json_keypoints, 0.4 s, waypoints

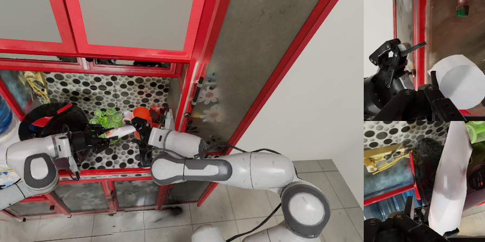R 519 19 337, 53 74 -43, -40 -23 -89, 87. L 508 83 336, 37 -91 -19, 92 38 -1, 43. Camera -2 -12 1095, 59 -21 -78, -13 -98 17
{"right": {"points": [456.2, -69.7, 388.5, 540.8, 30.8, 385.1, 497.8, 6.6, 289.9]}, "left": {"points": [463.0, 192.3, 358.6, 536.9, 95.3, 335.4, 478.7, 71.3, 336.0]}}

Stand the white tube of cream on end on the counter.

{"right": {"points": [468.2, -59.1, 386.5, 554.9, 39.6, 381.8, 511.5, 14.6, 286.6]}, "left": {"points": [463.2, 192.5, 357.7, 518.9, 87.9, 335.2, 496.4, 78.7, 335.4]}}
